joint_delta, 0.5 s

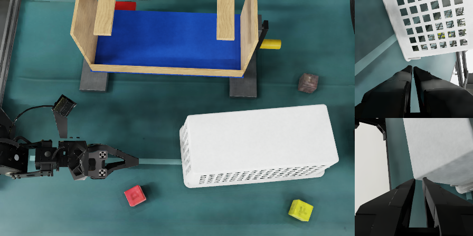R joints -81 -35 64 -130 -96 116, 33 -301 180, -51 69 -52, 62 -12 -78, 6. L joints -16 11 67 -23 -58 -70, -32 99 68, 9 -93 -36, -22 -37 90, 0. Camera -130 2 690, 29 2 -96, 2 -100 -1

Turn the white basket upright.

R472625532420552540494 L501497500498495502500
